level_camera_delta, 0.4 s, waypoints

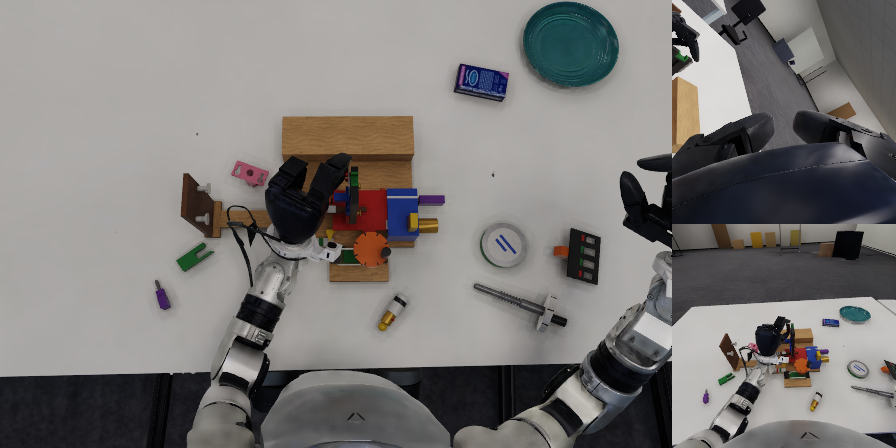R 303 468 162, -80 4 59, 29 -84 45, 14, tips -19 69 118, -18 99 118, -53 46 56. L 8 663 232, 62 13 78, 12 -99 7, 46, tips 11 55 125, 15 117 123, 51 52 62. Camera 832, 0 98 22, 100 0 0

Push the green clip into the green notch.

R500500500500500500505t500501500i500500500 L414447479494482499506t500501500i500500500
